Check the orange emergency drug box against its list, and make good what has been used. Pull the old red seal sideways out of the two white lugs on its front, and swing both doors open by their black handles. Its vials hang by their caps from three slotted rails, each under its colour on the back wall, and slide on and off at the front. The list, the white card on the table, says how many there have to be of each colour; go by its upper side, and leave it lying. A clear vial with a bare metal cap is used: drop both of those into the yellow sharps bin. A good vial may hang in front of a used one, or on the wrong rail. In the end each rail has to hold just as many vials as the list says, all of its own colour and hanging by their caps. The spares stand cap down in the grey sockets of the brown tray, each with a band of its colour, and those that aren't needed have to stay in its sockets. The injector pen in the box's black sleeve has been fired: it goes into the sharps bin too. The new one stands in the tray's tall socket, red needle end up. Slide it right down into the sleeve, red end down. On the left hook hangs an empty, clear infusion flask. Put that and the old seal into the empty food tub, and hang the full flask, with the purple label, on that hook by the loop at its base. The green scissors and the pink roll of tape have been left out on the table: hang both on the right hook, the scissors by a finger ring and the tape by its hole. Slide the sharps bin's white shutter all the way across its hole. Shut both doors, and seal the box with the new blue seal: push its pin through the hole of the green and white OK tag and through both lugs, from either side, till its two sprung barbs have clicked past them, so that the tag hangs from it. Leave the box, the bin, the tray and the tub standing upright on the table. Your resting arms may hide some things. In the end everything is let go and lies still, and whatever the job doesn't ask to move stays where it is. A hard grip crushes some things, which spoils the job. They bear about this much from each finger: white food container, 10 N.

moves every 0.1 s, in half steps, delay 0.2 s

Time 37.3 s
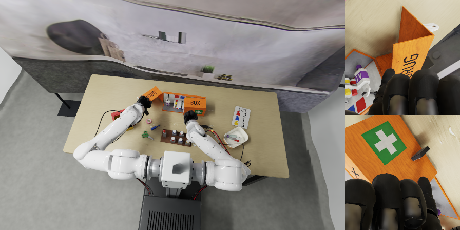C563 R542819405520598505503505400066e597775306 L461800421502600507515493599067e398751322

R505496514493516513500
R503496508497508506500
R502496504
hold
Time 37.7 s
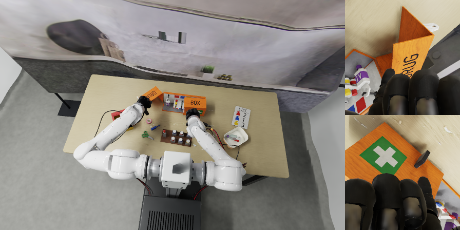C563 R543819408507600494486495401066e592777308 L461800421502600507515493599067e398751322

hold
R495520515
R493542529
R496560522
R501564512
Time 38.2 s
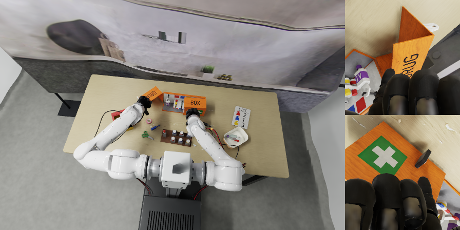C563 R543822410506600495485495401066e591778309 L461800421502600507515493599067e398751322

R510540501500500502500
R520514496501500506500
R530504483501500512500
R535504468502500516500
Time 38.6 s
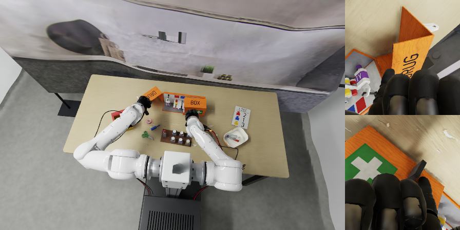C563 R544831412504600495485496401066e589778309 L461800421502600507515493599067e398751322

R543504464502502516500
R545504463504502516500
R547504467504502516500
R551504471502502516500
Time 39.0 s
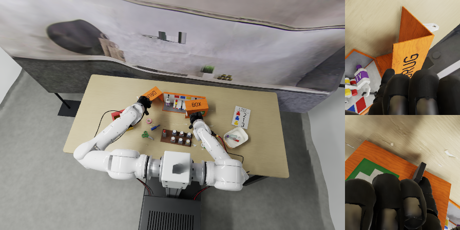C563 R550832407492600496486495401066e596777301 L461800421502600507515493599067e398751322

R554502475502502516500
R556502476501502514500
R557502482499502514500
R557502484496504517500
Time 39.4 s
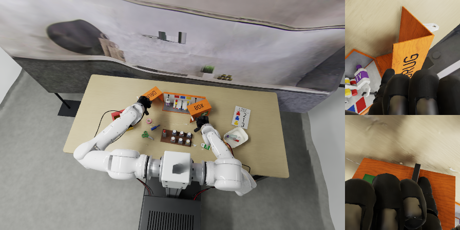C563 R559832401479598498486495401066e603774291 L461800421502600507515493599067e398751322

R538456480503504506500
R520412476512502495500
R496384484517498488500
R497386492515498484500
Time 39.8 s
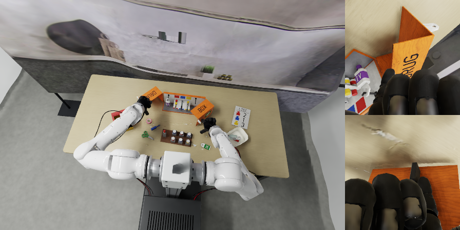C563 R568827397472596499484494401066e609769285 L461800421502600507515493599068e398751322

R483398510513498485500
R472414525512498483500
R456446539509498487500
R446474548503500490500
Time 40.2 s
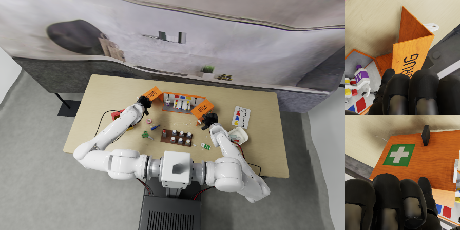C563 R567807396484598507485505401066e613766284 L461800421502600507515493599068e398751322

R447492551499500490500
R447494553499500490500
R449496551499500490500
R447496550499498490500
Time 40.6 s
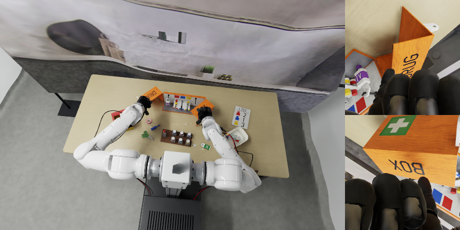C563 R557802406493599509485507401066e606771297 L461800421502600507515493599068e398751322

R452508547499498490500
R456520545499500492500
R474544525
R491560507
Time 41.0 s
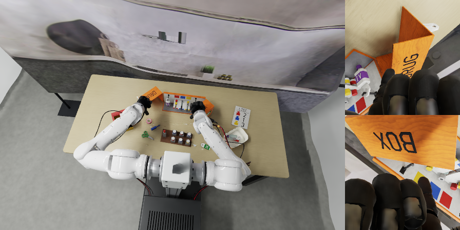C563 R548803415499600508485508401066e598775308 L461800421502600507515493599068e398751322

R520546476
R537522452
R549504449
R551500451
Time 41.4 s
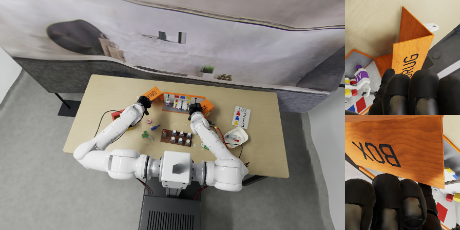C563 R548811415501600507485507401066e596775308 L461800421502600507515493599068e398751322

R556500456
R560500460
R565498469
R568500477
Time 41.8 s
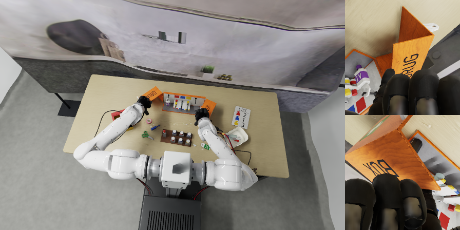C563 R559812406501600507485507401066e606772297 L461800421502600507515493599068e398751322

R571500485
R573500491
R572498499
R571500505
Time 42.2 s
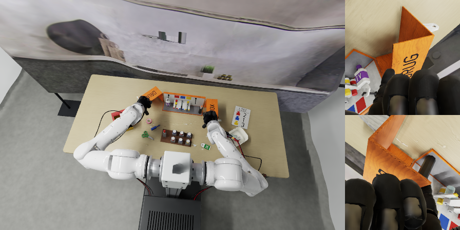C563 R572812402500600507485507401066e614765290 L461800421502600507515493599068e398751322

R563500512
R560500516
R522454504
R489406489
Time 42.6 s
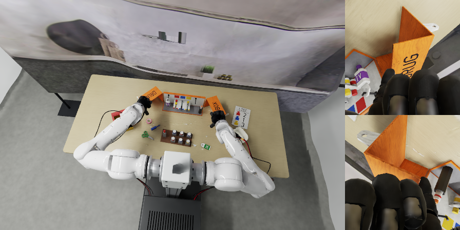C563 R585812403500600507485507401066e619760288 L461800421502600507515493599068e398751322

R477426494
R490474499
hold
hold
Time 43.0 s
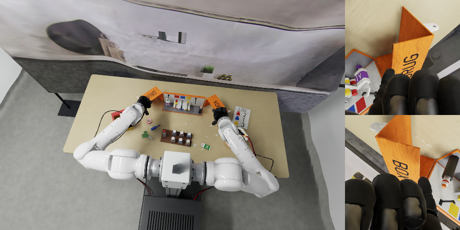C563 R585800402501600508485508401066e622757288 L461800421502600507515493599068e399751322

hold
L512504501502506504460
L526506503505512506460
L563516508509526509483
L588522511514538515500
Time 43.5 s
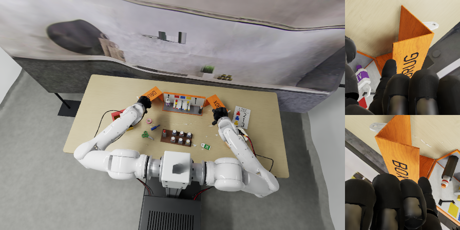C563 R585800402501600507485508401066e622757288 L462801421500600508518492598035e399752323

L601528510514544515500
L600526512516542515500
L600526512516542517500
L601526510514542517500
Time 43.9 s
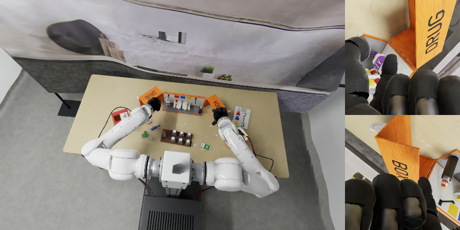C563 R585800402501600507485507401066e622757288 L479805424493598520544486589025e406757328

L599524510514542515500
L598524512516542515500
L598526514516542517500
L598526512514542517500
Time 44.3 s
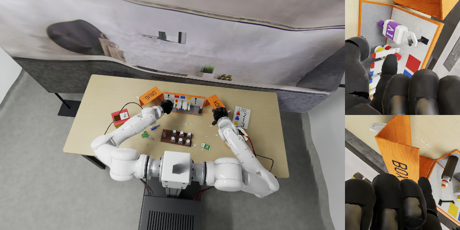C563 R585800402501600507485507401066e622757288 L499810426490594534571483569025e415761337

L598524512514542517500
L598524514516542519500
L598524514516542519500
L598524514516542517500
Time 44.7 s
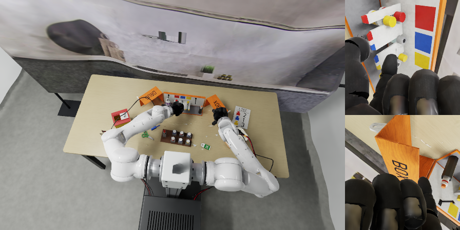C563 R585800402501600507485507401066e622757288 L519815429491588547590487542025e427761347

L568516513511530513500
L541510510507516509500
L517504506502506504500
L508502501
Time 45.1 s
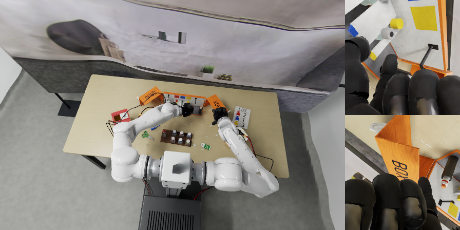C563 R585800402501600507485507401066e622757288 L535819431496582557598493518025e440758355

hold
hold
hold
hold
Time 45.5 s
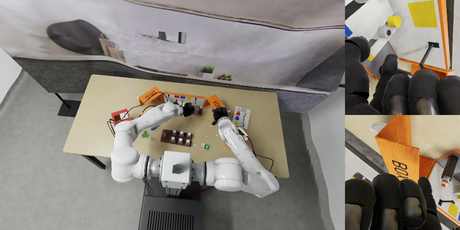C563 R585800402501600507485507401066e622757288 L537819432496582558599495515025e442758356

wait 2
L501508508
L502516516
L500522522
L500522522
L500514522
L502508524
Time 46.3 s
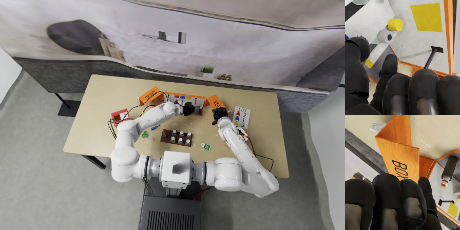C563 R585800402501600507485507401066e622757288 L537822435496582557599494515025e446758357

L503504526
L502502524
L499502514502500502477
L499502506502500502477
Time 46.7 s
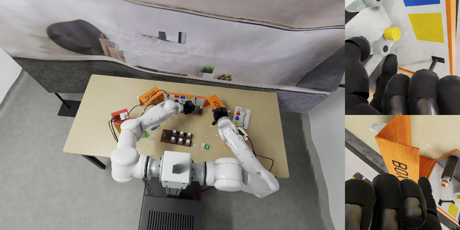C563 R585800402501600507485507401066e622757288 L538824439496582557599494515025e450757358

L498502502500500502491
L498502500500500500491
L498502500500500500491
hold
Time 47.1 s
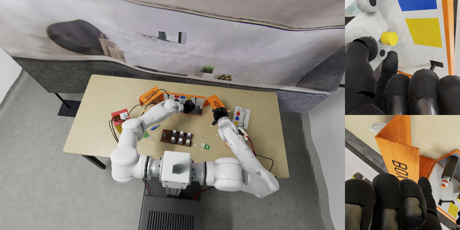C563 R585800402501600507485507401066e622757288 L538824440496581558599494515014e452756359

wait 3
L499500490
L498498482
L496500462
L493500448
L492500438
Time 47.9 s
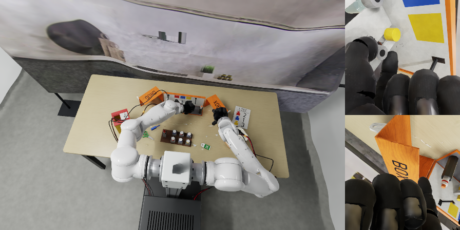C563 R585800402501600507485507401066e622757288 L538824438496581558599495515014e449757358

L490498437
L459470452498480498491
L432442467496462498491
L421424478498454496491
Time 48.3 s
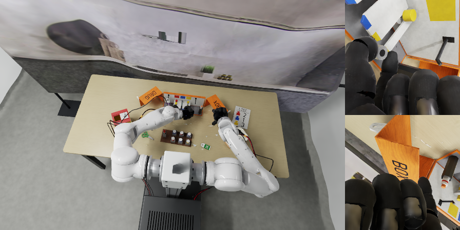C563 R585800402501600507485507401066e622757288 L534823427493581558598495518014e439760353

L420422480500452496491
L414428480500452496491
L410432483497454494491
L404440483497454494491
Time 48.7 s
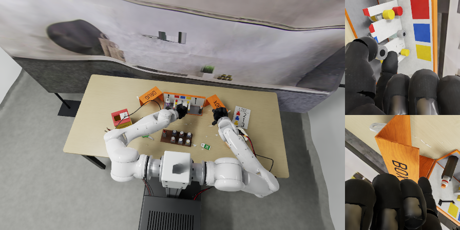C563 R585800402501600507485507401066e622757288 L517810423474582551586495551014e427763345

L400444486502454496491
L400450486502456496491
L398454486500456496491
L394458486500456496491
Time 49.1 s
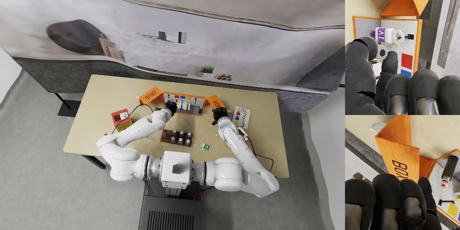C563 R585800402501600507485507401066e622757288 L496799420461583539564494577014e419764337

L394462486502458496491
L392466487502458496491
L390468487500458498491
L388472485500460498491
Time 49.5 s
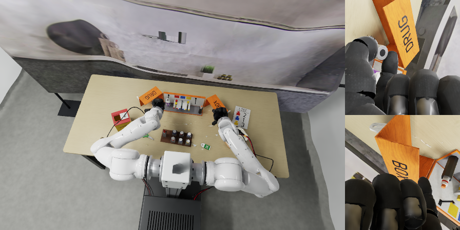C563 R585800402501600507485507401066e622757288 L474791417452584525536493593014e413762331

L390474483502460498491
L387480479500462502491
L387486477500464502491
L387496475500464504491
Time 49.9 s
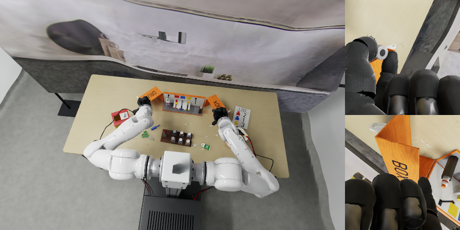C563 R585800402501600507485507401066e622757288 L451786414448585510507493600014e406759326

L388504469498466504491
L390514465497470506491
L386518463495472509491
L417516472495480507491
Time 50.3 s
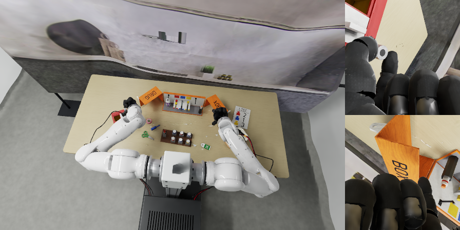C563 R585800402501600507485507401066e622757288 L431786409446584498485493599014e400754320

L448508483498486504491
L479504490500494500491
L491502495
hold
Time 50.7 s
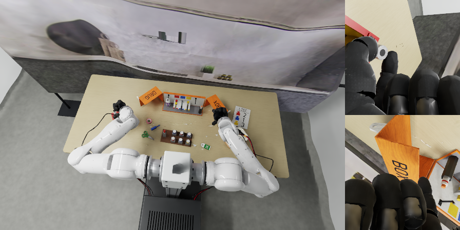C563 R585800402501600507485507401066e622757288 L414789404443581487470495595014e394748315

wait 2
L502498502
hold
L504512498
L504528496
L504540496
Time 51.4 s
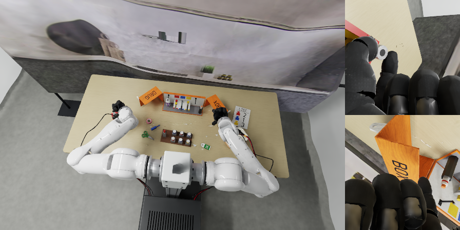C563 R585800402501600507485507401066e622757288 L413789404444582487470494595014e394747314

L500542496
L500526496498500500521
L500512496498500500521
L500504500500500500512
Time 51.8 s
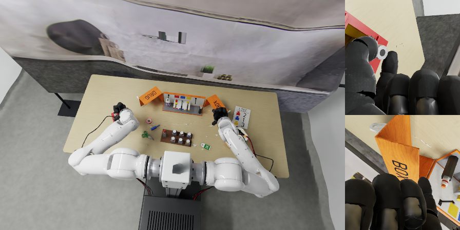C563 R585800402501600507485507401066e622757288 L413795403444582487470494595014e395749313

hold
hold
hold
hold
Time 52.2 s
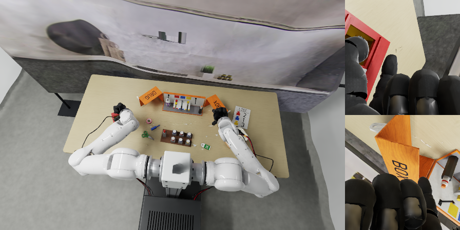C563 R585800402501600507485507401066e622757288 L413796403444582487470494595028e395749313

L502486498
L502468500
L542468516500520502492
L579478530500538502492
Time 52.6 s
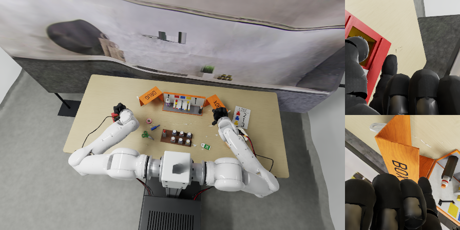C563 R585800402501600507485507401066e622757288 L414795403444582487470495595028e395749313

L606506532500546500500
L608520534500548500500
L610530531498548500500
L606528534500548500500
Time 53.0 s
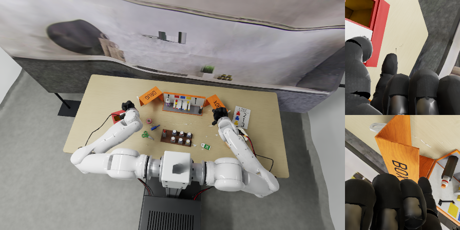C563 R585800402501600507485507401066e622757288 L429793409441581502496495600023e397751316

L608530534498548500500
L606530532498548502500
L606528534500548502500
L604528534500546500500
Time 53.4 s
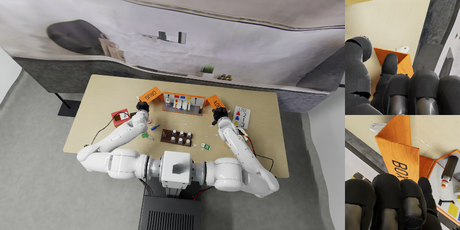C563 R585800402501600507485507401066e622757288 L452799415445581522532495595023e402756320

L604528534498546500500
L602526536498548502500
L602526538500548502500
L602526538500546502500
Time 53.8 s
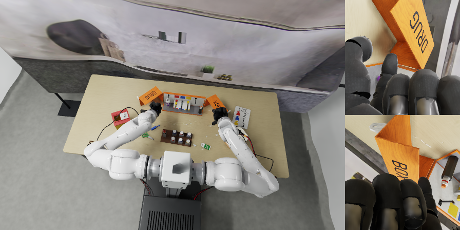C563 R585800402501600507485507401066e622757288 L474805422456581540563496578023e408760327

L602528536498546502500
L602526538500546502500
L602526540500546502500
L602526540500546502500
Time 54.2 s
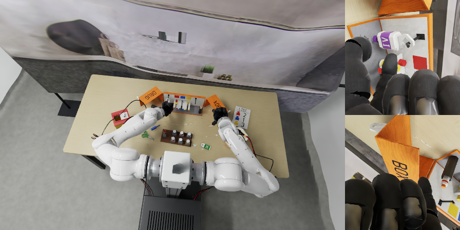C563 R585800402501600507485507401066e622757288 L496811429472581552586497551023e417761338

L603524542500546502500
L603524542500546502500
L572516535500532502500
L543510526500518504500
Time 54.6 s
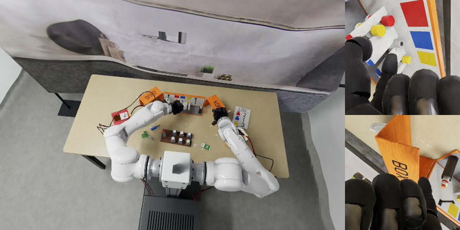C563 R585800402501600507485507401066e622757288 L518817435492581558598497517023e430758351

L516504515500508502500
L505500506
L498500504
hold
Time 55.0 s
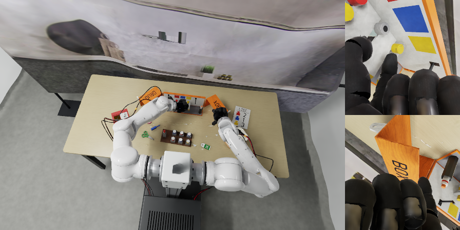C563 R585800402501600507485507401066e622757288 L527819439499581559600498505023e440755358

hold
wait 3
L503508508
L504516516
L504520520
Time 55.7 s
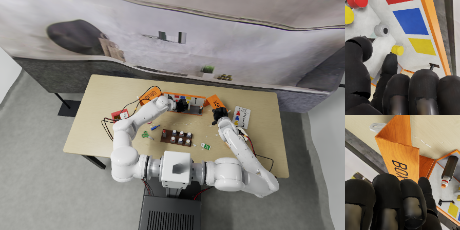C563 R585800402501600507485507401066e622757288 L527819440499581559600498505023e441755358

L502520520
L502512518
L500506516
L500502516
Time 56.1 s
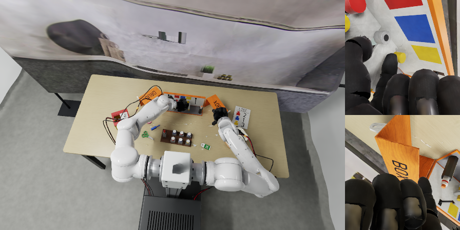C563 R585800402501600507485507401066e622757288 L528823443499581559600497505023e446755359

L500504516
L500504516
L498504516
L497504510500500502479
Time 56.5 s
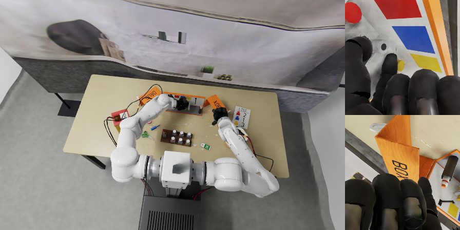C563 R585800402501600507485507401066e622757288 L528823446499581559600497504023e450754360

L496504504500500502479
L498502500500500502491
L498502500500500500491
L500502500500500500491
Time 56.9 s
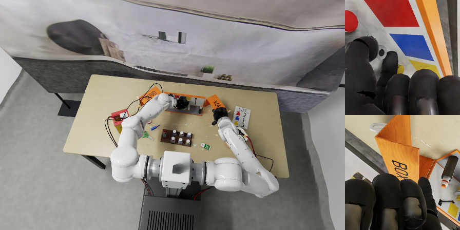C563 R585800402501600507485507401066e622757288 L528824448499581559600498504013e452753361

L498502500
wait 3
L499500490
L498498482
L497498470
L494498464
L494498458
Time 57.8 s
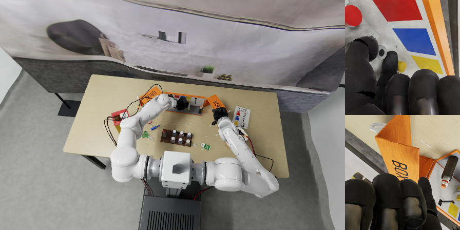C563 R585800402501600507485507401066e622757288 L528824446499581559600498504013e449754360

L493500454
R489504507502494496460 L493500452
R475506513503488494460 L493500450
R442514526507474487482 L491498449
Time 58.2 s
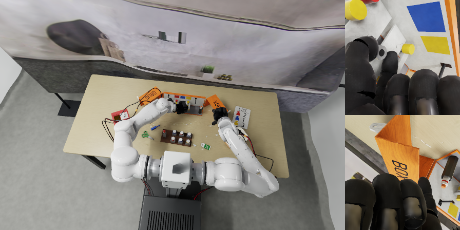C563 R585800402501600508486508401054e622757289 L526824437499581559600498504013e441757356

R417522538510462481500 L489498449500498500491
R406526542508458481500 L453480456500478500491
R408526543508458479500 L420462464500462498491
R410524545510458479500 L403452469500456498491
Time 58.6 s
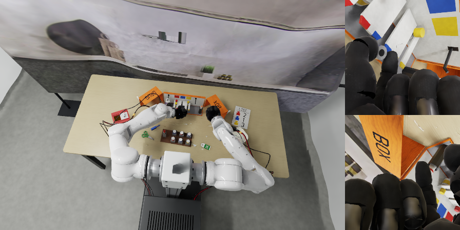C563 R573803408510598514508514401024e619761295 L523823428496580559600499508013e431759351

R408526543510458481500 L401452472500456498491
R410526543510458481500 L403450473500456498491
R410526543510458479500 L401452474500454498491
R410524545510460479500 L403452473502454498491
